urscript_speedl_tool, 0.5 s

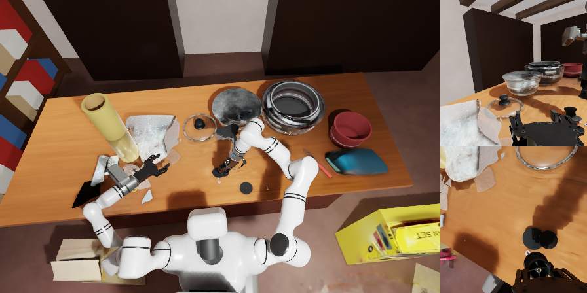R 2 987 470, -29 96 -1, 84 25 49, 36. L -277 951 499, 67 19 72, 72 6 -69, 62. Camera 1102, -2 86 51, 100 2 0

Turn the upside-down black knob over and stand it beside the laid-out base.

speedl(in_tool([-0.009, -0.044, -0.001, 1.44, 0.60, 0.24]), a=5) # right
rq_move(255) # right
speedl(in_tool([-0.002, 0.249, 0.145, -1.18, 0.44, 0.44]), a=5) # left
rq_move(0) # left
